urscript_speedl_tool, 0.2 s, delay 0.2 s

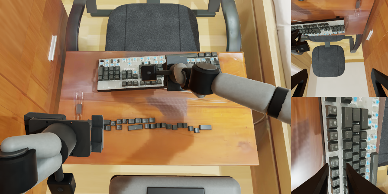R 64 761 342, -27 93 27, -3 -28 96, 24. L -149 502 132, 0 82 57, -100 -2 4, 89. Camera 852, -1 94 34, 100 1 0

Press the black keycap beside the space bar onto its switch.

speedl(in_tool([0.077, -0.189, 0.038, -0.22, -0.03, -0.02]), a=5) # right
rq_move(188) # right
speedl(in_tool([0.000, 0.000, 0.000, 0.00, 0.00, 0.00]), a=5) # left
rq_move(2) # left
